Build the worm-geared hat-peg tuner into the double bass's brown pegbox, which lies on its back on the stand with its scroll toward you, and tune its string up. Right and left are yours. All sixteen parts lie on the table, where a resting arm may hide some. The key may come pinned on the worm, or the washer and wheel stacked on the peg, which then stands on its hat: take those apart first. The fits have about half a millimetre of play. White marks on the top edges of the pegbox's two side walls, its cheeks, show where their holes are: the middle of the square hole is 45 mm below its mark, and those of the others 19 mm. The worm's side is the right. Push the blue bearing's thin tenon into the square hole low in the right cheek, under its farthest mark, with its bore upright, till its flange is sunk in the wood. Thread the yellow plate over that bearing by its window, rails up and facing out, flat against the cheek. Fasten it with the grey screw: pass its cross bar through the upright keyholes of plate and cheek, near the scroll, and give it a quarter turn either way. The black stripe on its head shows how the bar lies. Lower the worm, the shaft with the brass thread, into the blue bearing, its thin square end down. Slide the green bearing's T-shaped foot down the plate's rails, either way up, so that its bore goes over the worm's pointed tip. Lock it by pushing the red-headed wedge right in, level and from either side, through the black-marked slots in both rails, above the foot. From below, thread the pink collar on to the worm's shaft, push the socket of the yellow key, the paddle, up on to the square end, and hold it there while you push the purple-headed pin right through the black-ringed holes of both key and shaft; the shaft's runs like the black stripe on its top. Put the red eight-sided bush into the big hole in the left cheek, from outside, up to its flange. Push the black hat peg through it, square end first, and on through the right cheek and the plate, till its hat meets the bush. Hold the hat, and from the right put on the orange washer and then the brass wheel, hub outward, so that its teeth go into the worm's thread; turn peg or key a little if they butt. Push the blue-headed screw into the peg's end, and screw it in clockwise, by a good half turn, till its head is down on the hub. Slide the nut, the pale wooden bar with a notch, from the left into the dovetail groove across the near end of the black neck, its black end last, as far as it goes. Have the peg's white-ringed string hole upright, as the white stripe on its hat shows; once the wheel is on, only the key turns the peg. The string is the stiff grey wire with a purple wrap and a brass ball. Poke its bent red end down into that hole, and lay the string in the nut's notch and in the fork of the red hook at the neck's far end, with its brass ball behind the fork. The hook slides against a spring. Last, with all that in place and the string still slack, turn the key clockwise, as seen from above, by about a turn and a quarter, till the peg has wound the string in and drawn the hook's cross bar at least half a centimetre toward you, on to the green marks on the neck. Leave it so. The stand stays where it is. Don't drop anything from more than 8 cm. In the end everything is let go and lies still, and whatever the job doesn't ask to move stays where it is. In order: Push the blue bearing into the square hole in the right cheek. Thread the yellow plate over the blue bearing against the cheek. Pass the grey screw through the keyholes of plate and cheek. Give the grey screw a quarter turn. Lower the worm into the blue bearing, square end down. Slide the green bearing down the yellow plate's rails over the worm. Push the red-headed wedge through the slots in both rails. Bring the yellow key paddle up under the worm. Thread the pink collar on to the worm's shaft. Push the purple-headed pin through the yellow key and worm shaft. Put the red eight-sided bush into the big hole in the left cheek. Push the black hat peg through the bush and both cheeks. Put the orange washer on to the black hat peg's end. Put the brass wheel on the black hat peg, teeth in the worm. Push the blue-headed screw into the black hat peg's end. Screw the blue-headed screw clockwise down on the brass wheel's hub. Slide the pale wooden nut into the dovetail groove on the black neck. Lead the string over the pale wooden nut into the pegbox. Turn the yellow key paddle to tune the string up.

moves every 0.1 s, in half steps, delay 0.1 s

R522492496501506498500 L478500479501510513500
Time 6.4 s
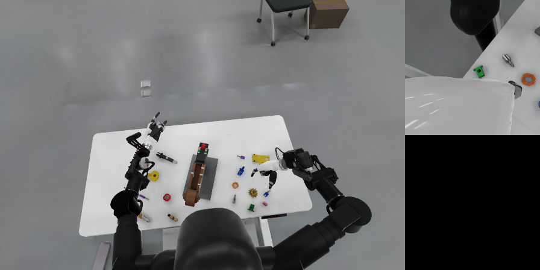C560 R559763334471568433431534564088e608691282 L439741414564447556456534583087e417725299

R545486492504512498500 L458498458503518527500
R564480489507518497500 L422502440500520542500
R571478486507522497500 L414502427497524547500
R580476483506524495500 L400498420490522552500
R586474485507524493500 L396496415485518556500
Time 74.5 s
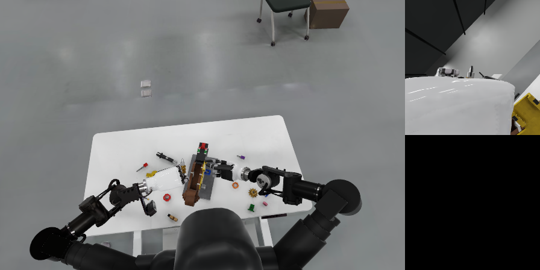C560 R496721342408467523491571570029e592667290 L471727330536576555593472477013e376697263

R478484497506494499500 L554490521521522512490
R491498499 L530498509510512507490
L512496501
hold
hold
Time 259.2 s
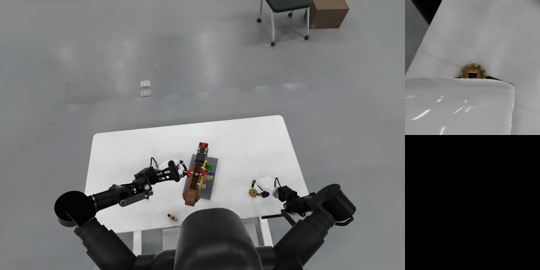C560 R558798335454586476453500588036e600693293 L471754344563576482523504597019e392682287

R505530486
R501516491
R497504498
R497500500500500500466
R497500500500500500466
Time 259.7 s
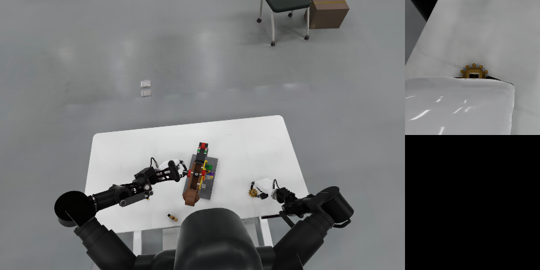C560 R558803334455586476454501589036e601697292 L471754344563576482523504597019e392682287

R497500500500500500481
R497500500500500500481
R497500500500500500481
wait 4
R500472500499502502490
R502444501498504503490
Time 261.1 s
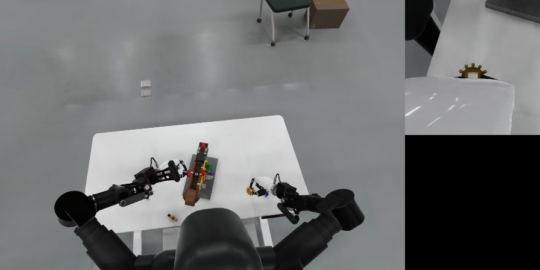C560 R552789334438573473474513596022e604689287 L471754344563576482523504597019e392682287

R481472499477524518490
R493484503489514509490
R498492506
R502498504
R502498504
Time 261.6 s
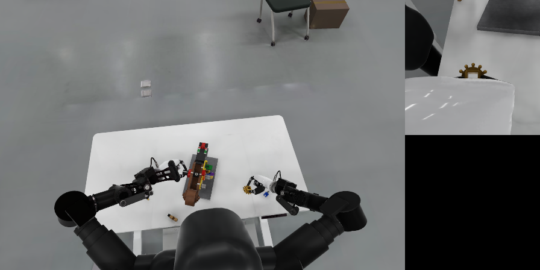C560 R549785334427563473485523596022e605688285 L471754344563576482523504597019e392682287

R502498504
R502498504
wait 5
R490488500490512507490
R477476501478524517490
R467464499471532524490
R461458497466538527490
R458456497462540530490
R455454498461542531490
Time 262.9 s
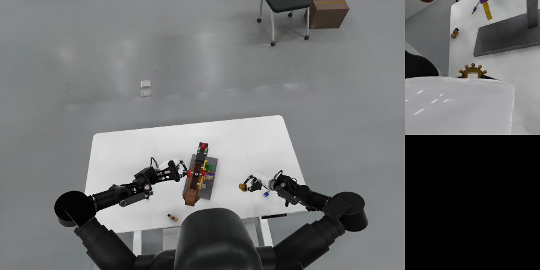C560 R541777335410542484505545589022e605686284 L471754344563576482523504597019e392682287

R457454499461544531490
R455454498461542531490
R455454498461542531490
R456454496461542531490
R457456494459544530490
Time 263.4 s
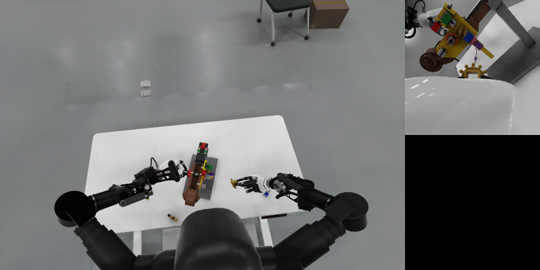C560 R530764336402512515518578560022e605685284 L471754344563576482523504597019e392682287

R456456496459544530490
R456456496461540531490
R457458494464540531490
R463466493467536526490
R467470491468532524490
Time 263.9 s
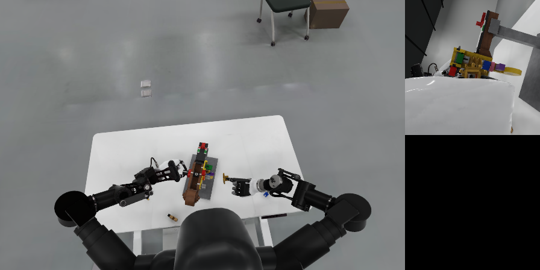C560 R519752336415497552509597522022e606685283 L471754344563576482523504597019e392682287

R472474495473528520490
R476480493477522515490
R485490494487510508490
R493500495
R498502496
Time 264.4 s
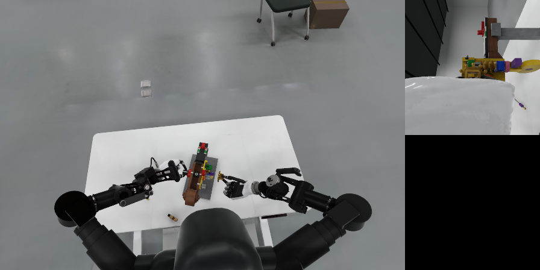C560 R513746335427497568498600502022e605686284 L471754344563576482523504597019e392682287

R498502496
hold
R498502496
hold
R488510499
R482522502497502500490
R472532502494504501490
R468536504
R470528501497502500490
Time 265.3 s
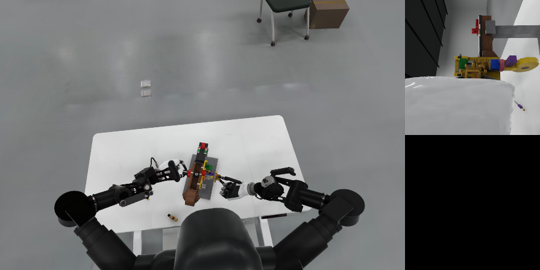C560 R509751336429497570498600501022e603688288 L471754344563576482523504597019e392682287

R476520500
R486508500
R494502501
hold
hold
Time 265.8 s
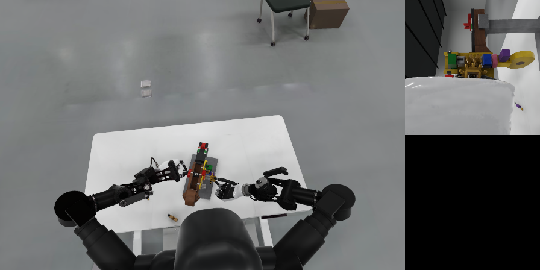C560 R505754336429498570497600500022e600691292 L471754344563576482523504597019e392682287

hold
R495500504
R487500505
R485500504
R486500502
R493500503
hold
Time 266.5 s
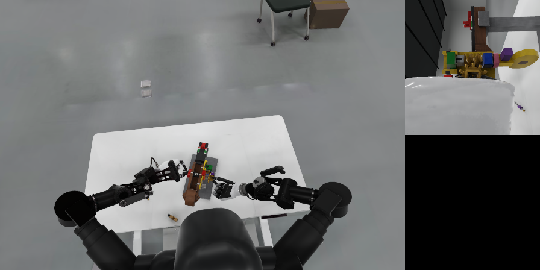C560 R503754337429498571497600500022e599691295 L471754344563576482523504597019e392682287

hold
hold
R490500503
R482500505
R480500503
R483500503
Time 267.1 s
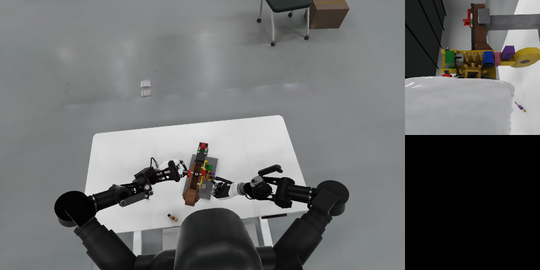C560 R500754338429498571497600500022e597692296 L471754344563576482523504597019e392682287

R490500503
R494500501
hold
hold
R498500499500500500519
R498500499500500500519
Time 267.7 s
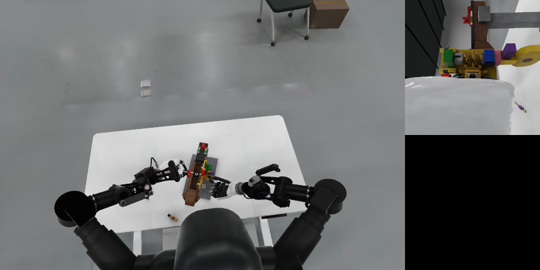C560 R499754338429498571497600500022e596692297 L471754344563576482523504597019e392682287

R498500499500500500513
R500500500
hold
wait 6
R524502480499502502500
R550502460498504503500
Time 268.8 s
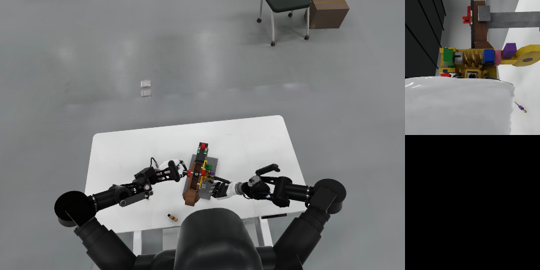C560 R499754337429498571497600500032e597693296 L471754344563576482523504597019e392682287

R567520467491522520500
R571532486486538537500
R574550489480544542500
R574554489479546544500
R573556490479548544500
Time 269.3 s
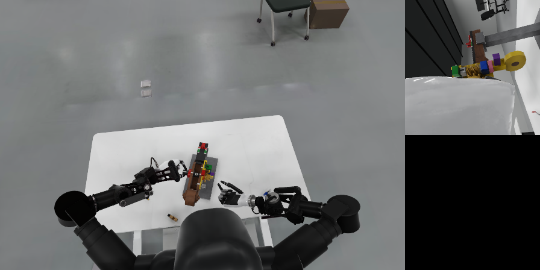C560 R514758333451487586468595496032e607698284 L471754344563576482523504597019e392682287

R570558488476548544500
R568558487476546544500
R565556485478544545500
R564556486479546547500
R562556485479546547500
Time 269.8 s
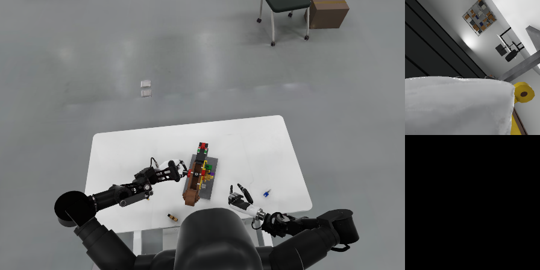C560 R530768332493491599434575502032e609710277 L471754344563576482523504597019e392682287

R559556483478544545496
R559556483478544545500
R559556483479544547500
R558556480479544547500e485568382
R561564472475544546500
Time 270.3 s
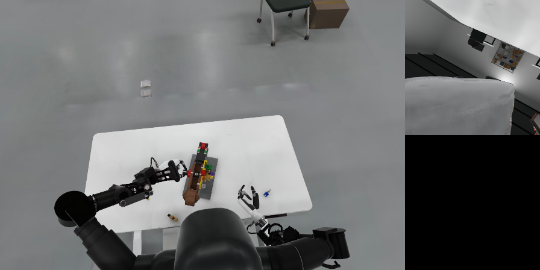C560 R548778334537513592412538530032e606728263 L471754344563576482523504597019e392682287

R562576461469544547500
R557568467474544548500
R551560473477544547500
R544550480481540541500
R538540485485534536500
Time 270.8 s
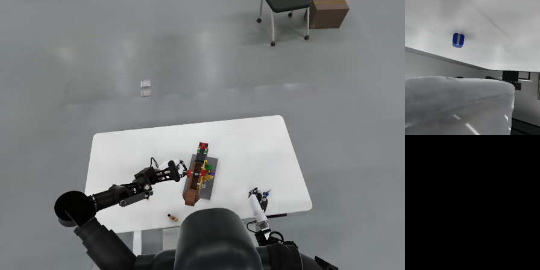C560 R565791331556548567420511559032e598740238 L471754344563576482523504597019e392682287

R533530491488528531500e462518456
R527524492489524526500e461518455
R508522486491514516500
R499510492498504506500
R498502496
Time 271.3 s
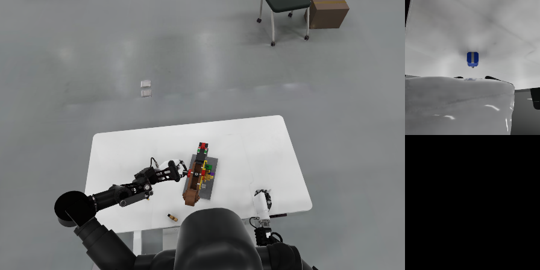C560 R572797329556565551432500574032e591744230 L471754344563576482523504597019e392682287

hold
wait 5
R505514503
R509528509
R509532511
R506528512e466522493
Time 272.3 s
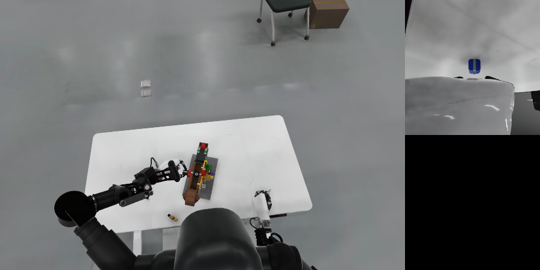C560 R573801329556565551433500574032e589745230 L471754344563576482523504597019e392682287

R506522509e462520485
R500528497
R501516498
hold
R499498504500498500469
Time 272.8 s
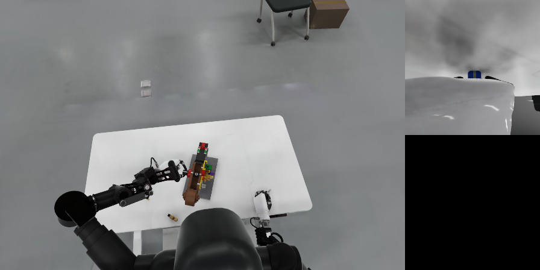C560 R574805331556565551433500574032e584748230 L471754344563576482523504597019e392682287

R500498503500498500469
R500498503501500498486e492502494
R500498503500500500486e491504496
R495506497499500502486
hold
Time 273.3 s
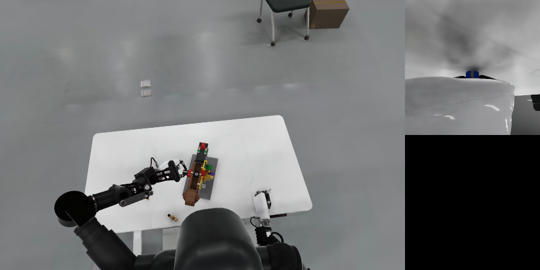C560 R574805331556565551432500574018e583749229 L471754344563576482523504597019e392682287

hold
hold
hold
hold
hold
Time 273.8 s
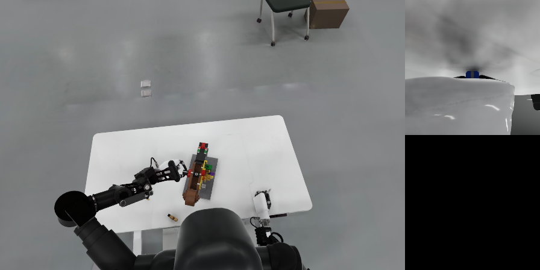C560 R574805331556565552432500574018e583748229 L471754344563576482523504597019e392682287

hold
R495472497501498496490
R489442495500496493490
R478442497504488473490
R470454498508480454490e489496480
R466462500508478447490e488500486
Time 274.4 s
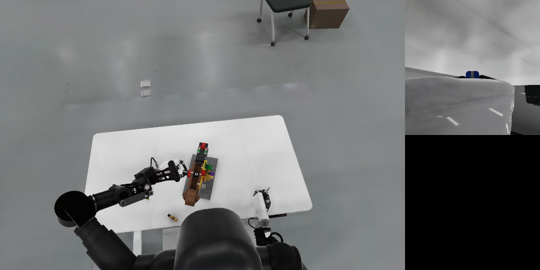C560 R570795331562554557428509569018e586746227 L471754344563576482523504597019e392682287

R461470497505480447490
R462466502508476444490
R465460507510476444490
R465458507510476444490
R465458507510476444490
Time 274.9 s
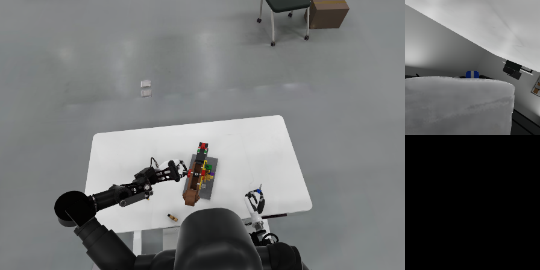C560 R560787330566516574429544554018e588744227 L471754344563576482523504597019e392682287

R465458507510474441490
R465458507509474443490
R467460509510478448490
R468464507510478451490
R471468506508480457490
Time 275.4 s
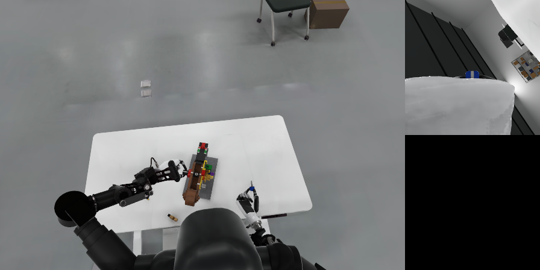C560 R551779331549482585446571545018e595741233 L471754344563576482523504597019e392682287

R477472505507484463490
R487482505504490481490
R495490504503496495490
R499494502
R499496502
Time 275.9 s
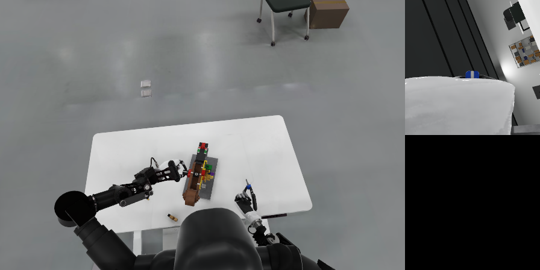C560 R547774332532468589461581543018e599738236 L471754344563576482523504597019e392682287

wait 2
R489490502508498489490
R482482502517496475490
R473476503526496467490
R470474504530496460490
R467472506533496457490
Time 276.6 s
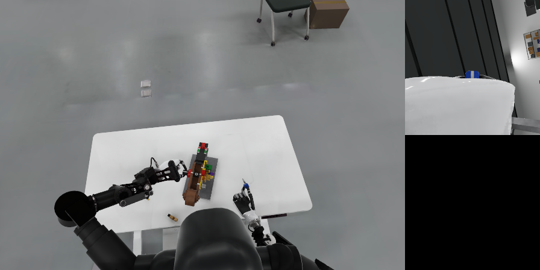C560 R542769332520449583476580555018e597740237 L471754344563576482523504597019e392682287

R464470506535496454490
R464468506535494454490
R464466506535494454490
R464466506536494452490e478518497
R464466506536494452490e477518494
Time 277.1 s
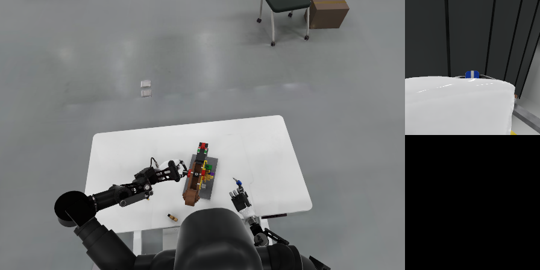C560 R533760333486422561505561579018e593745240 L471754344563576482523504597019e392682287

R464474502532496454490
R466470503535496454490
R467464506535494454490
R469466505534494455490e494506505
R472468505532494461490e490508500
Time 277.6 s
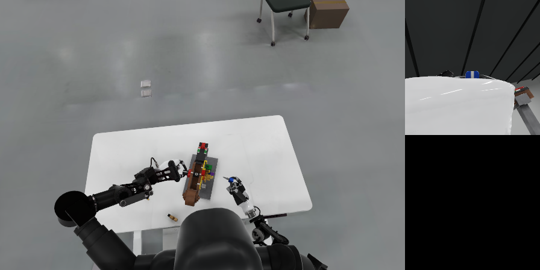C560 R524753334451421537520531593018e592747242 L471754344563576482523504597019e392682287

R474478502523496467490
R479478502521498471490
R482476505520498475490
R489486502511498488490
R497494500e493504495
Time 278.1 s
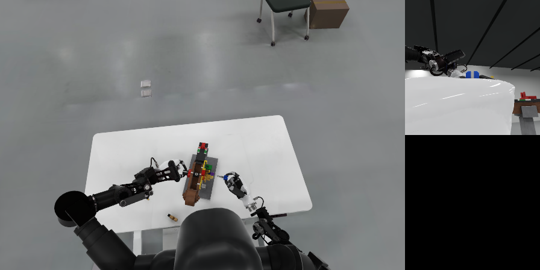C560 R517747334426434517521501598018e592747244 L471754344563576482523504597019e392682287

Re491506491
hold
hold
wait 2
R494512501501498498490
R490524500
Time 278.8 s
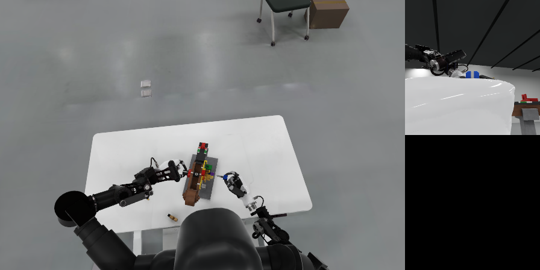C560 R517747334426435515520500598018e591748244 L471754344563576482523504597019e392682287

R483532503502496497490
R478536504501494496490
R478520507e472520502
R478504507e469520495
R484502501
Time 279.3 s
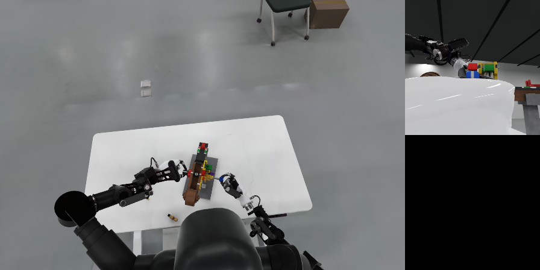C560 R513754335423437512517498599018e587751246 L471754344563576482523504597019e392682287

R493500500
hold
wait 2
R489500502
R478500504
R475498507
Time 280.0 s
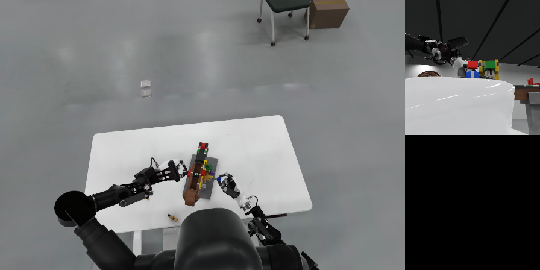C560 R510754335423437513517499599018e584752245 L471754344563576482523504597019e392682287

R478496507
R487496505
R496498502e488506496
Re492504494
hold
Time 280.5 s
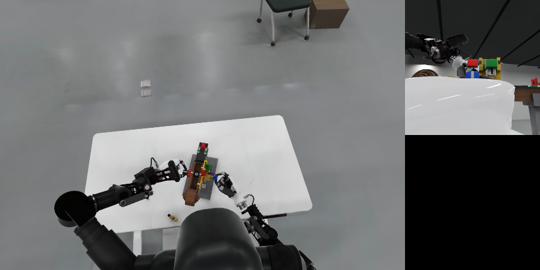C560 R506754336423437512517498599018e581754246 L471754344563576482523504597019e392682287

hold
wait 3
R494500501
R490500503
R488498504
R488500504
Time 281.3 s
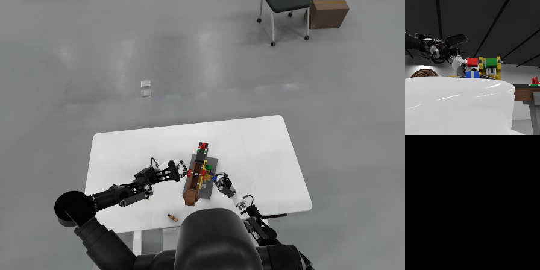C560 R505754336424437513517499598018e580755246 L471754344563576482523504597019e392682287

R492500501
R494500501
R494500501
R493500500
R493500500
R494500501
R494500501
R493500500
R493500500
R493500500
R493500500
R493500500
R493500500
R493500500492498501490
R493500500483498503490
R494500498472498505490
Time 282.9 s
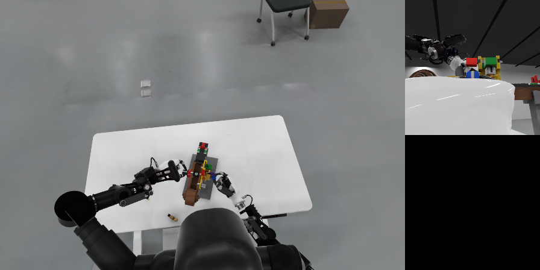C560 R505754337424436514518501598018e580755246 L470754344563576482522504597019e392682287

R495500497467498506490
R493500495461498507490
R493500495457498509490
R495498494457498509490
R493498493457498509490
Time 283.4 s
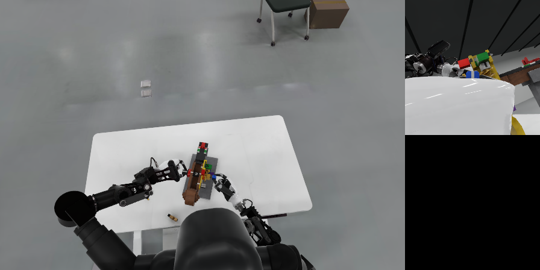C560 R505754337429440537517537591018e582753242 L470754344563576483522504597019e392682287

R493498495463498508490
R493496495467498509490
R493496495471498506490
R493496495474498506490
R492496497479496505490
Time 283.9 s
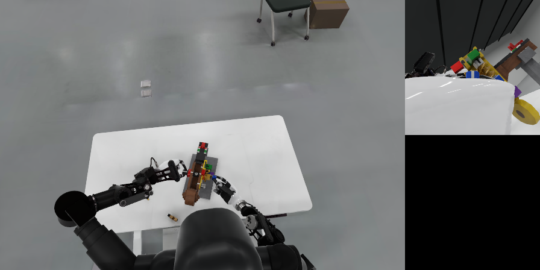C560 R505754337433451556514566574018e582754244 L470754344563576482522504597019e392682287

R492496497482496505490
R492496497490498503490e492504504
R492496497e491504499
R493496495
R493498495
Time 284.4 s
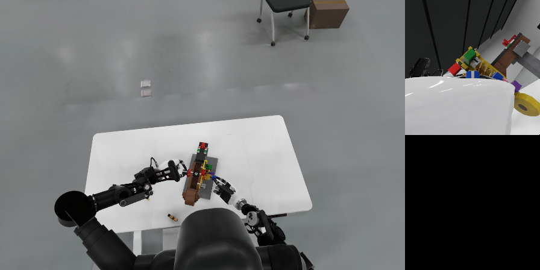C560 R505754337434455560512573567018e581754246 L470754344563576482522504597020e392682287

R493496495
R493496495
R493496495
R493496495
R493496495
R493496495
R493496495
R493496495
R493496495
R496496495
R501496496
R501496496
R502498497
R502498497
R500496497
